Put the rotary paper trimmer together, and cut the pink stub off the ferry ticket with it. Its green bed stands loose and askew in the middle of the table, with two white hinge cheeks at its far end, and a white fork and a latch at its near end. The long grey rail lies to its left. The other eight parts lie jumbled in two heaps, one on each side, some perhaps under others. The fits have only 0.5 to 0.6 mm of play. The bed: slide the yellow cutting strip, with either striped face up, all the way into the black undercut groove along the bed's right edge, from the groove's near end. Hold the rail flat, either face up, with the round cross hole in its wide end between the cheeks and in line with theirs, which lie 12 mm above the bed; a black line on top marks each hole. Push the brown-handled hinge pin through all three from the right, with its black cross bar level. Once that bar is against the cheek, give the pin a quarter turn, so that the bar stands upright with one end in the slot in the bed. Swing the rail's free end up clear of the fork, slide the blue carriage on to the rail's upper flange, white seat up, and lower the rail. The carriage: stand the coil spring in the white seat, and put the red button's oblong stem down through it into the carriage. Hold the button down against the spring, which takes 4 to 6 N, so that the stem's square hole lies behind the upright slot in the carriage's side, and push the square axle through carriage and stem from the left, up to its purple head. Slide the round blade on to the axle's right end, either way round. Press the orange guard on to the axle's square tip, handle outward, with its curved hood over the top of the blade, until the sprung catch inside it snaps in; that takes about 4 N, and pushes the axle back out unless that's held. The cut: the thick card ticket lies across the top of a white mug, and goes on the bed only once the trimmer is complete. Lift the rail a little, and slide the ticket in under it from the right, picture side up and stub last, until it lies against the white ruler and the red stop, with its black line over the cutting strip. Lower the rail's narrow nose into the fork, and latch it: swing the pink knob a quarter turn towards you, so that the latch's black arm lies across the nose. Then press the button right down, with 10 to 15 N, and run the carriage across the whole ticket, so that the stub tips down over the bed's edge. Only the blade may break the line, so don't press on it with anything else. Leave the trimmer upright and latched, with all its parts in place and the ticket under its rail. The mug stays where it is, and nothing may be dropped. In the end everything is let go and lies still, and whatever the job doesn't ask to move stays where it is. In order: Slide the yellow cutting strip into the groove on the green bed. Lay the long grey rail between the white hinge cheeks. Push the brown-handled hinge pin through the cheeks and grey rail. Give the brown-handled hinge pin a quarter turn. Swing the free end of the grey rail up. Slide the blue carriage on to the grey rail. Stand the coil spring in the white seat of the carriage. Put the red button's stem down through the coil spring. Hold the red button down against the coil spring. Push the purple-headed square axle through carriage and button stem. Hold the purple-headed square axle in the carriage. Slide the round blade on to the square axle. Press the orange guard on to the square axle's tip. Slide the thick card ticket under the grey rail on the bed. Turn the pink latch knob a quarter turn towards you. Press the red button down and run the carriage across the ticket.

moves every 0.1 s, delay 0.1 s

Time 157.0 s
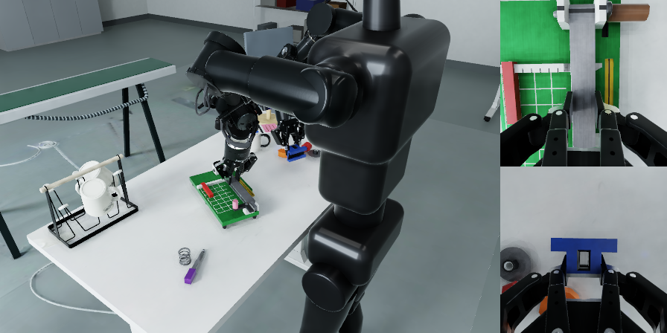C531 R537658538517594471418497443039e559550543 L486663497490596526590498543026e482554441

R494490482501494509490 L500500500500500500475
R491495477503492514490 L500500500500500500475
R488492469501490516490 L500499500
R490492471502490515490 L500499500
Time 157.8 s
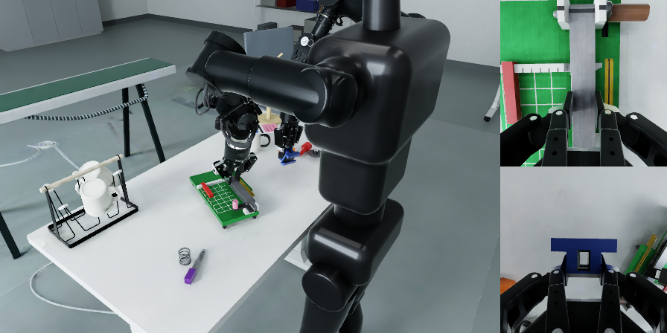C531 R528651519484596479442474423039e564534543 L486662497491596525590497543026e482554441

R491493471503490515490 L500496501496500498490
R490494470503490516490 L500496501495500498490
R491494469502489515490e496508499 L500495501495500497490
R492494469502489514490e494510499 L500495501495500497490
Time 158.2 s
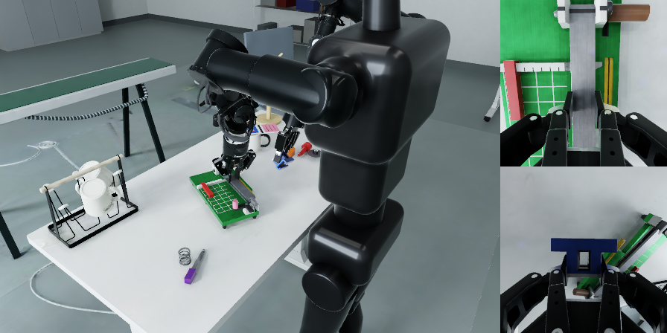C531 R523648507464591481461467414039e562534542 L486661497494598519590497544026e483553442

R491494471502490515490 L500496501495500498490
R492495470502490515490 L500496501495500498490
R493496471503490514490 L500498501
R494497471503489514490
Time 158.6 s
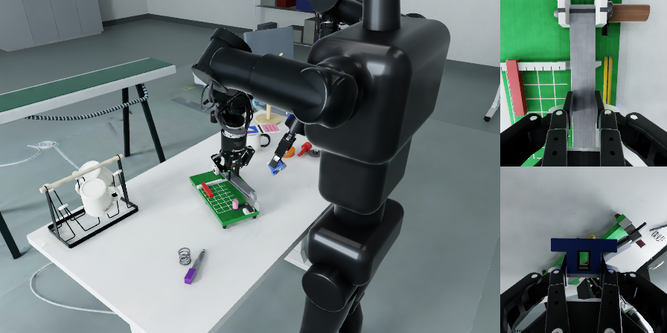C531 R517645495446581478483464408039e558539540 L486659497497599512590497544026e484553444

R493496471503489514490e488521492
R493496472503490514490e490523493
R491495471502491515490
R492496470503490515490
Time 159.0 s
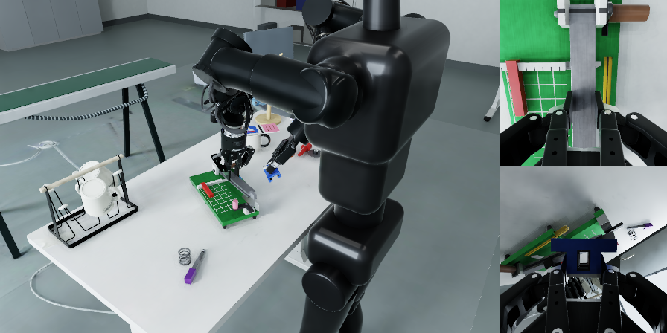C531 R513642484433569473506468405039e553547536 L486659498497599512590497544026e485553444

R490496472503490515490
R489496473502491515490
R489496473503491515490e499527494
R490496474503491514490
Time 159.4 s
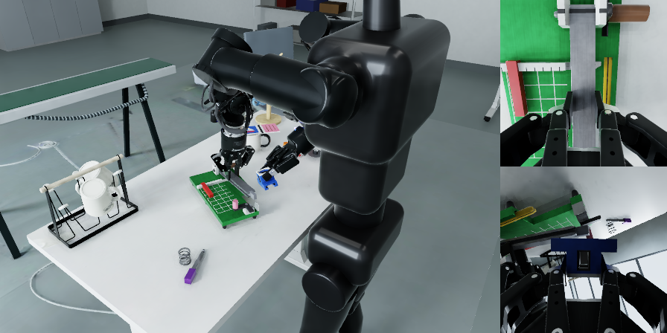C531 R508640472423553464527477407039e552559535 L486659498497599512590497544026e485553444

R494498485502495508490
R495500487502495507490e515524512
R494500486502494509490e536545526
R493501492501498507490e526535513
